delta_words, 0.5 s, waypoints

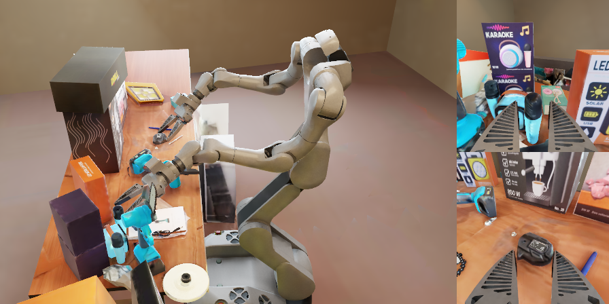R -308 1207 1909, -64 62 -46, -58 1 81, 72. L -378 1112 1269, -73 30 -61, -64 0 77, 60. Base. Camera 1228, 0 56 83, 100 0 0

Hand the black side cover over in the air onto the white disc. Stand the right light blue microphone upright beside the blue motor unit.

R left 1 away 1 tipaway 0 close 23 L left 10 down 1 near 8 tipaway 0 close 35 B500500500
